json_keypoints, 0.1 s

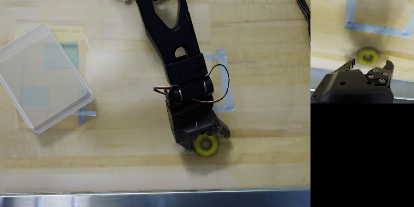R 291 109 21, 40 13 -91, -31 95 0, 55. Camera 351 46 702, -18 -2 -98, -2 100 -1
{"arm": {"points": [242.8, 93.7, 130.2, 302.1, 73.8, 21.1, 278.9, 145.1, 21.2]}}

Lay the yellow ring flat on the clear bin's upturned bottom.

{"arm": {"points": [242.0, 93.3, 123.4, 302.3, 74.3, 14.9, 279.2, 144.9, 15.0]}}
